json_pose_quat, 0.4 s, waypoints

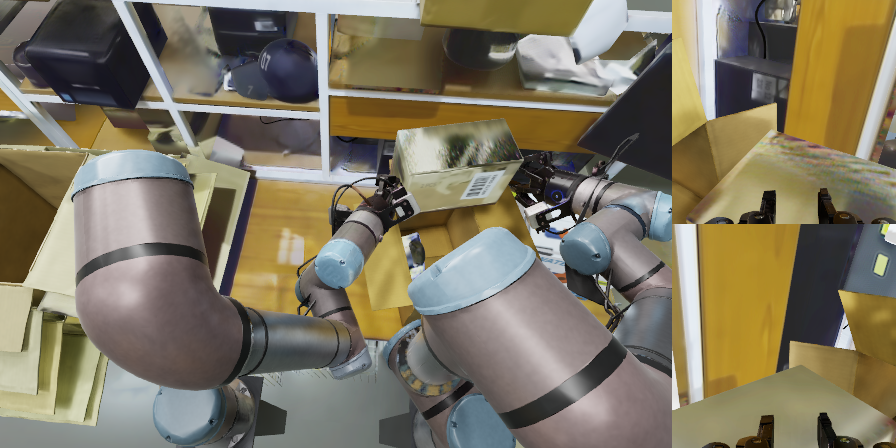R 528 -362 404, 67 49 -56, -57 -14 -81, 33. L 481 -103 386, 84 -39 -39, 46 10 88, 32. Camera -17 3 1090, 49 3 -87, 8 -100 1
{"right": {"position": [0.528, -0.362, 0.404], "rotation": [0.442, -0.737, 0.485, -0.162], "gripper": 0.033}, "left": {"position": [0.481, -0.103, 0.386], "rotation": [0.504, 0.630, 0.546, 0.227], "gripper": 0.032}}

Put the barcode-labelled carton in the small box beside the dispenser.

{"right": {"position": [0.521, -0.368, 0.314], "rotation": [0.444, -0.738, 0.483, -0.157], "gripper": 0.032}, "left": {"position": [0.470, -0.117, 0.298], "rotation": [0.507, 0.627, 0.546, 0.224], "gripper": 0.033}}
